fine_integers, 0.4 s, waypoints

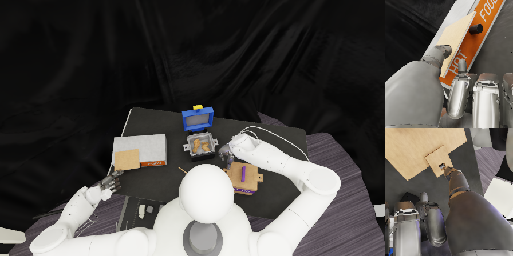R 390 -141 170, -41 -9 -91, -87 -26 42, 55, tips -47 -66 205, -45 -134 203, -23 -72 106, -6 -78 95, 15 -80 89. L 356 438 90, 68 -73 -4, 3 9 -100, 24, tips -44 82 198, -41 115 198, -18 76 104, 0 81 93, 21 83 87. Camera 10 32 1243, 48 1 -88, 2 -100 0
38967,-14085,17040,22302,-16722,-3946,5536,-4729,-6581,20525,-4548,-13375,20293,-2330,-7194,10598,-551,-7755,9472,1519,-7976,8856,35558,43784,8955,-6361,18266,-16945,2358,-4381,8197,19754,-4145,11517,19780,-1818,7600,10387,-22,8133,9288,2055,8297,8671

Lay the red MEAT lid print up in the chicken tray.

38954,-14017,17072,22387,-16661,-3969,5717,-4733,-6606,20526,-4513,-13281,20289,-2330,-7194,10598,-551,-7755,9472,1519,-7976,8856,36834,43078,8898,-7509,17428,-17523,2600,-4337,8290,19722,-4108,11405,19741,-1816,7598,10391,-20,8129,9293,2059,8291,8679
